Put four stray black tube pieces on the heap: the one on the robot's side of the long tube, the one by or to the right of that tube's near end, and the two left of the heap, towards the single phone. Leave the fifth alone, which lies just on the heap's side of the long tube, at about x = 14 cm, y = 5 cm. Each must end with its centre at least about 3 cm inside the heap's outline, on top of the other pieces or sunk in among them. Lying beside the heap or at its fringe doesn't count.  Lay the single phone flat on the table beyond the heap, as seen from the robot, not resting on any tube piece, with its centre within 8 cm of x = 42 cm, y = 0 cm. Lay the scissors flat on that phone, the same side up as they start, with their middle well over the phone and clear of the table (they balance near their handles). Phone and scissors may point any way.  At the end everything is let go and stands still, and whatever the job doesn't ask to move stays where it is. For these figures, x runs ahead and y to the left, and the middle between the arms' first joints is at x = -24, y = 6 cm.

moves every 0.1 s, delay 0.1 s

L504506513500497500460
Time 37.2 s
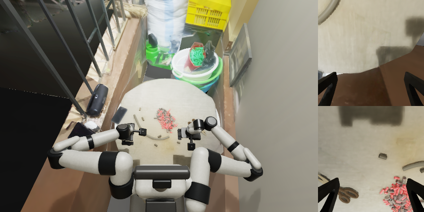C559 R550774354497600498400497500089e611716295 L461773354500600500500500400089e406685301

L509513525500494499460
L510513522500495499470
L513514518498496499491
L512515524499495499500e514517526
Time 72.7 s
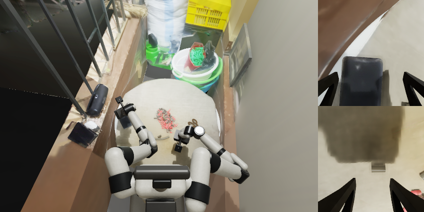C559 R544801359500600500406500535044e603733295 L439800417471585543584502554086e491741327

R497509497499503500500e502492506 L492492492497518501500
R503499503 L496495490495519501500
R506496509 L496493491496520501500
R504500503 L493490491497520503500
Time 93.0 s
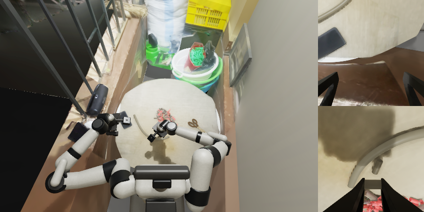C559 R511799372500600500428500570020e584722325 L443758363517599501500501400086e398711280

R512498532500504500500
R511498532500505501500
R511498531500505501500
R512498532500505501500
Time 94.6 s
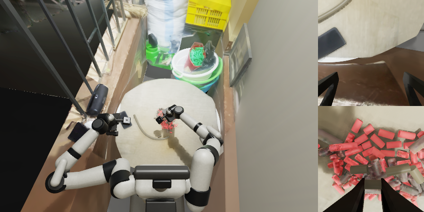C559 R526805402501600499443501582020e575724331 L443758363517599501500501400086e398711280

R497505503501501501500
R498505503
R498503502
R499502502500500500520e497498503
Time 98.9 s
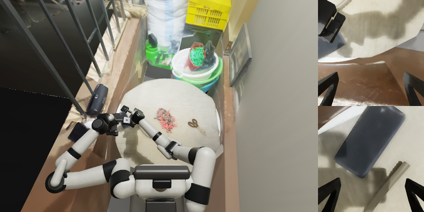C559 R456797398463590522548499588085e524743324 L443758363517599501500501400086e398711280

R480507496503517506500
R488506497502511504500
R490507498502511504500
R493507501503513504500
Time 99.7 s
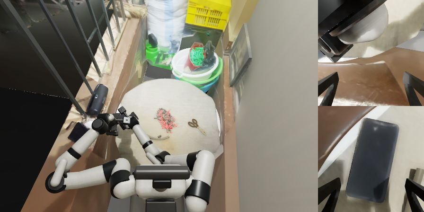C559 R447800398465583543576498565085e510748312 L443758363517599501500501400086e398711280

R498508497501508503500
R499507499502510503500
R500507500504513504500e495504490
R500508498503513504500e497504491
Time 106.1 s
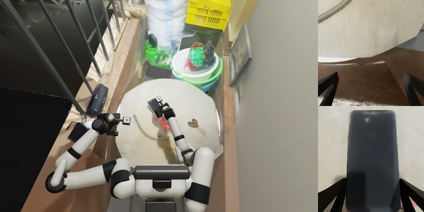C559 R506800422465579550582500558068e547754319 L443758363517599501500501400086e398711280

R532495518
R531494518501497500490
R530494518501497500490
R531494519
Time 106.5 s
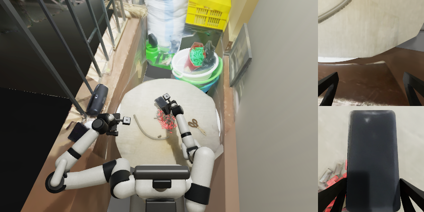C559 R521800428463580548580500560068e555750322 L443758363517599501500501400086e398711280

R532494519502498501490
R527499517501497501490
R522503514501497501490
R517503512
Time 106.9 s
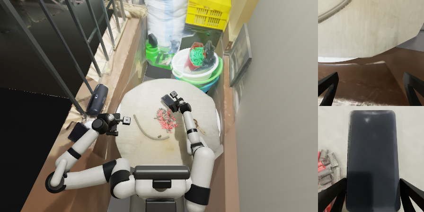C559 R534801434462579547578500562068e559745326 L443758363517599501500501400086e398711280

R508499509
R501502506501498500490
R498505505501497500490
R498507505
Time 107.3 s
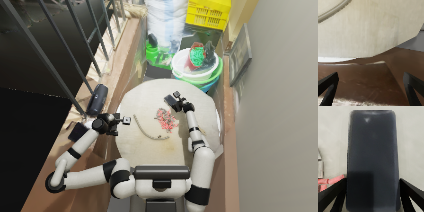C559 R539805436462580547577500563068e560742328 L443758363517599501500501400086e398711280

R496502505
R493498505
R493498505
R495500504
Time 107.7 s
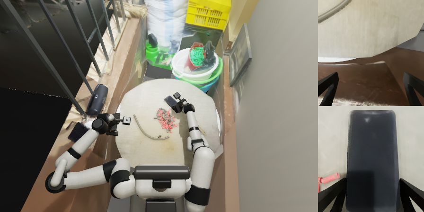C559 R540808436461580546577501564068e559741330 L443758363517599501500501400086e398711280

R496501504
R496500503
R496501502
R496503502
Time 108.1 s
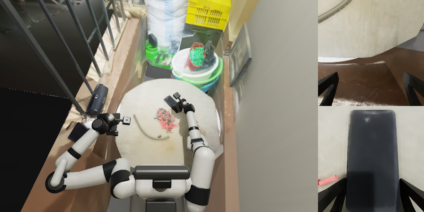C559 R539809437460579546577501564068e558740330 L443758363517599501500501400086e398711280

R496503501
R496503500
R496502500
R497502500
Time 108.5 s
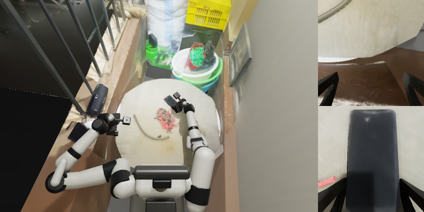C559 R539809437460579547577501564068e558740331 L443758363517599501500501400086e398711280

R497502500
R496502500500499500516
R496502500500499500516
R497502499500499500515
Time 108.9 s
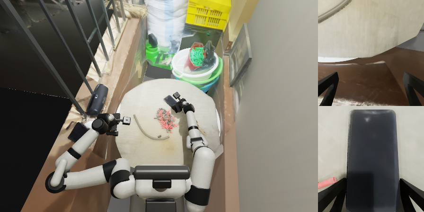C559 R539809438460579547576500565074e557739331 L443758363517599501500501400086e398711280

hold
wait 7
R500499500
R500497500
R501496500
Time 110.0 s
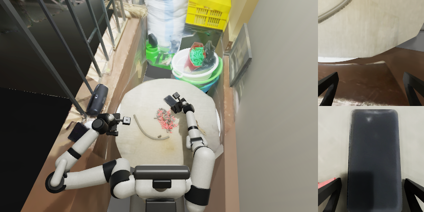C559 R539809438460579547576500565083e557740331 L443758363517599501500501400086e398711280

R500493500
R501490500
R501489500
R501485500
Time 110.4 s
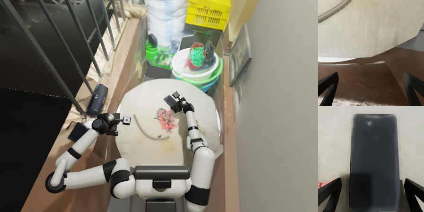C559 R538807438460579547576499565083e558741330 L443758363517599501500501400086e398711280

R500483500
R509481490
R519481480498499499500
R519493482497500498500
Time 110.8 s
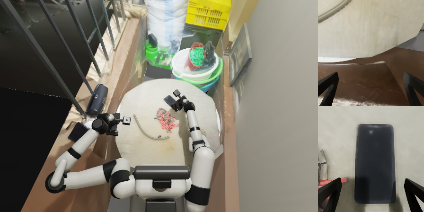C559 R539799436460578547576499566083e562743327 L443758363517599501500501400086e398711280

R521501480497500499464
R519501475498499500464
R527500470498499499476
R521503478
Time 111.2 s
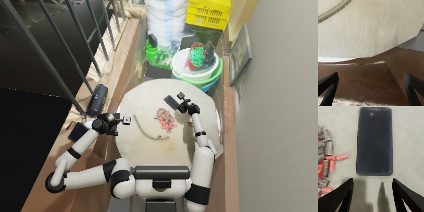C559 R547798427461580545575499567048e571747320 L443758363517599501500501400086e398711280

R520502479498500499500
R521499476
R527498472498500499500
R522503479497500499500
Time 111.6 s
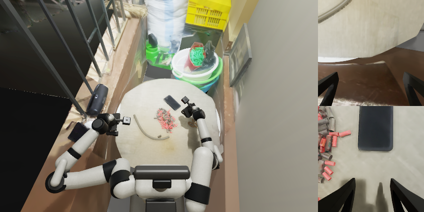C559 R553798420461581544574499567046e577749312 L443758363517599501500501400086e398711280

R517502479
R519498476499499500500
R526498471498499498500
R518501480
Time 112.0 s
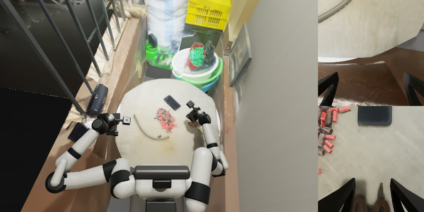C559 R564798410462582542574499568046e585750303 L443758363517599501500501400086e398711280

R515501480
R519498476499499500500
R526500470498499498500
R515502480
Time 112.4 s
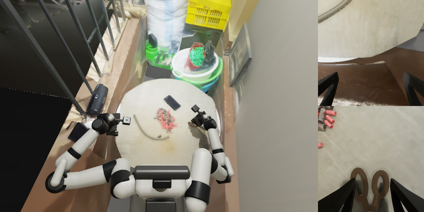C559 R572798401464584541574499568046e590750295 L443758363517599501500501400086e398711280

R512501481
R516498479499498500500
R523500475
R513501481
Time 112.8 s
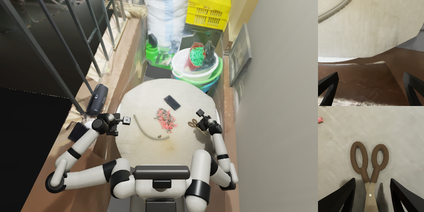C559 R580799392465585539573499568046e593749287 L443758363517599501500501400086e398711280

R506505486498498500500
R505508489
R507507491
R507506493
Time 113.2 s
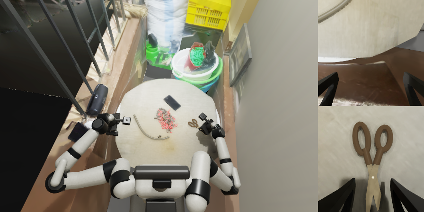C559 R584801387465586537572499569046e595749282 L443758363517599501500501400086e398711280

R505505494
R504504495
R503503496
R503503497499499500500
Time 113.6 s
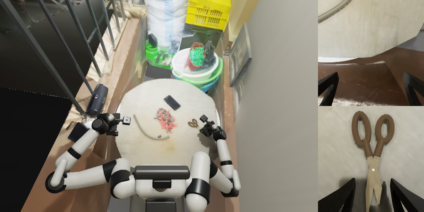C559 R585803385465586537572499569046e595749279 L443758363517599501500501400086e398711280

R504502497
R504502497
R503502497
R502502498
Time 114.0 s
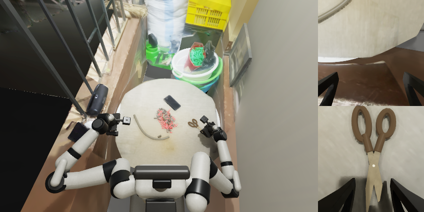C559 R586805383465586536571499570046e595749279 L443758363517599501500501400086e398711280

hold
hold
hold
hold
hold
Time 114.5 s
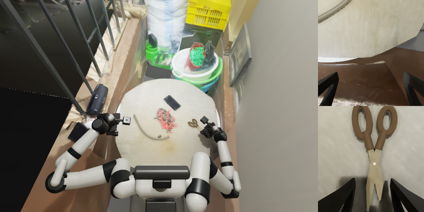C559 R587805383465586536572500570046e595749278 L443758363517599501500501400086e398711280

hold
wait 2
R500504501
R500507502
R500507503
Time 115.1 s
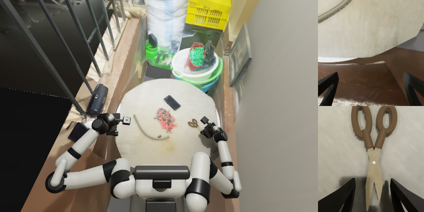C559 R587806383465586536571501570046e595749278 L443758363517599501500501400086e398711280

R498506504
R499504505
R500503504
R500503503
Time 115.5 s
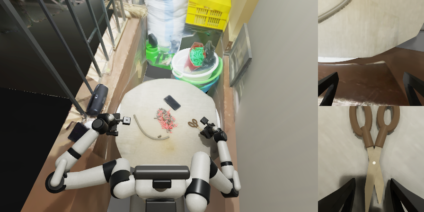C559 R587809383464586535571502570046e595750279 L443758363517599501500501400086e398711280

R500504502
R499505502
R499504502
R499503502
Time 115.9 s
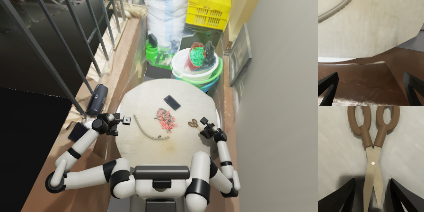C559 R587810383464586535571501570046e594750279 L443758363517599501500501400086e398711280

R499503501
R499503501
R499503500
R499503500500500499460
R499503500500500499460
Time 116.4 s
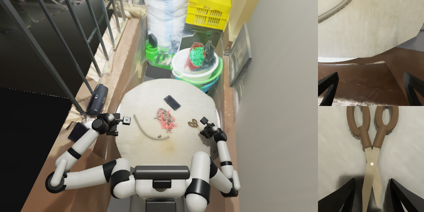C559 R587810384464586536571501570039e594750280 L443758363517599501500501400086e398711280

R498502500499500500467
R499502500500500500482
R499502499499500500482
R500501499500500500482
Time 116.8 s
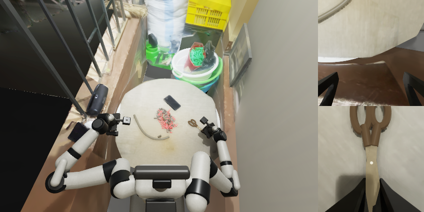C559 R587810384464586536571500570018e594750280 L443758363517599501500501400086e398711280

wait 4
R500489500
R500477500
R493470507500502500490
R487469516500503499490
R477477525501502500490
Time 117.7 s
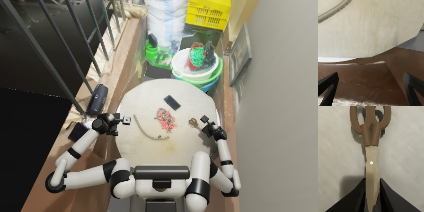C559 R586804384466587535573502568018e595749281 L443758363517599501500501400086e398711280

R475484531503502500490
R477489532503503500490
R479493531501504499490
R478492532501504499490
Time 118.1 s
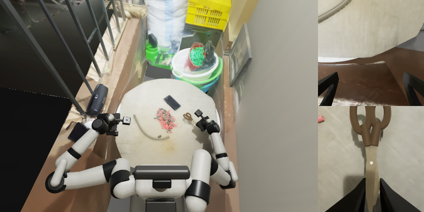C559 R577801393466587536574502567018e593749289 L443758363517599501500501400086e398711280

R477490533502503500490
R478490533503503500490
R477492532502504500490
R476492531502504500490
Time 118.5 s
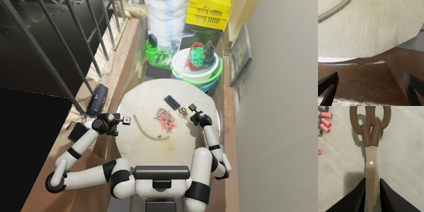C559 R566801405468587537578502563018e586749302 L443758363517599501500501400086e398711280

R476492531502503500490
R476492532502503500490
R476492531501503500490
R474491531501503500490
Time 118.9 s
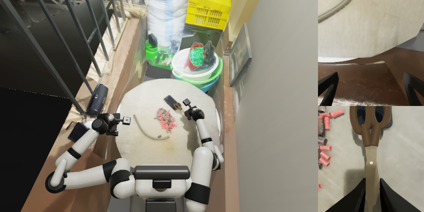C559 R558801414470587539580501560018e579749311 L443758363517599501500501400086e398711280

R474491532502504500490
R475491531502503500490
R475496528502503500490
R479497526502503500490
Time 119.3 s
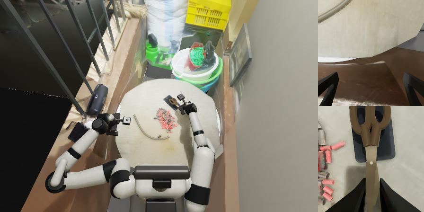C559 R547801426472587540583501556018e567745323 L443758363517599501500501400086e398711280

R481498522
R491495517
R496497513502503500490
R499502509502504500490
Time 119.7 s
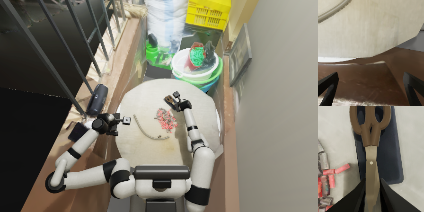C559 R540803431472587540584501554018e559742329 L443758363517599501500501400086e398711280

R498505507501503500490
R498504506
R500501505
R501498506
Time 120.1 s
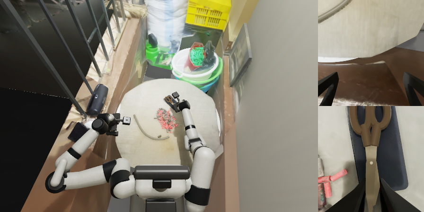C559 R539807432474588541586501551018e556741331 L443758363517599501500501400086e398711280

R502499505
R503500504
R503501503
R503501503
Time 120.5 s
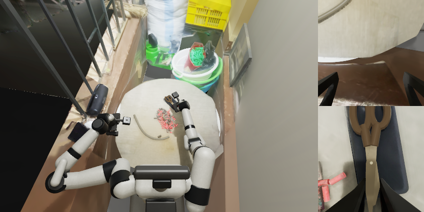C559 R539807433474587542586501552018e555740331 L443758363517599501500501400086e398711280

R503501502
R504501501
R504500501
R504500501501501500530
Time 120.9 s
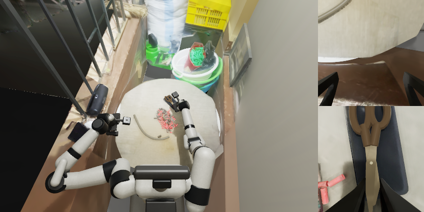C559 R539808434474587542586501552018e554740332 L443758363517599501500501400086e398711280

R504500501501501500530
R504500501500501500526
R502500500500501500508
hold
